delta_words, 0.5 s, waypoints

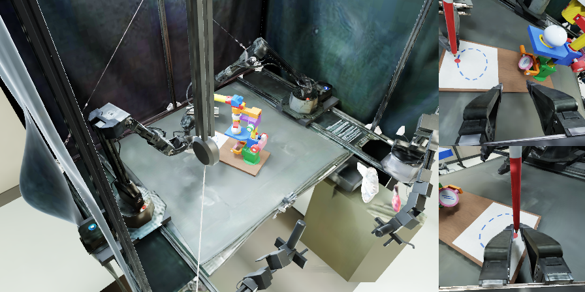R -83 965 1069, -2 28 -96, -100 2 3, 7. L -44 916 924, 65 47 60, 76 -42 -50, 38. Camera 1017, 0 71 71, 100 0 0

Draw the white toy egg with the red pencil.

R right 2 up 11 near 6 ccw 1 tipleft 1 close 7 L right 0 tipaway 0 close 1
